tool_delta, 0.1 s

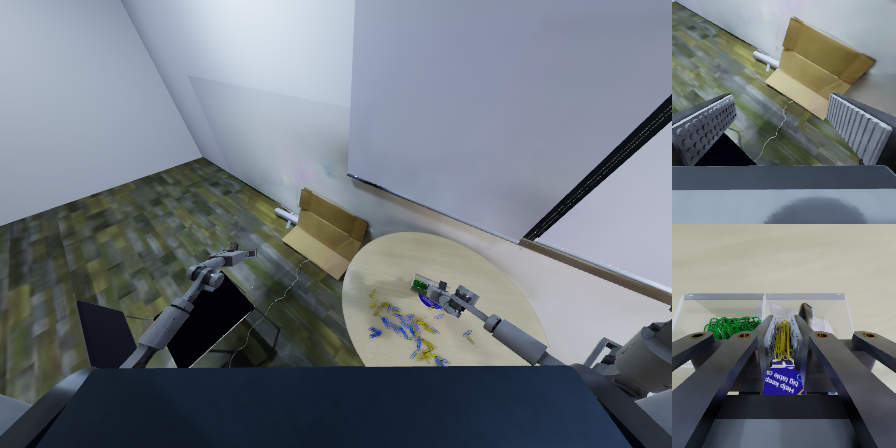R 468 851 421, 32 74 59, 88 -1 -47, 14. L -431 720 554, 3 65 76, 100 -3 -1, 81. Base. Camera 904, 0 70 71, 100 1 0

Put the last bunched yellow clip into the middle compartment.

R500500500500500500499 L500500500 B500500500
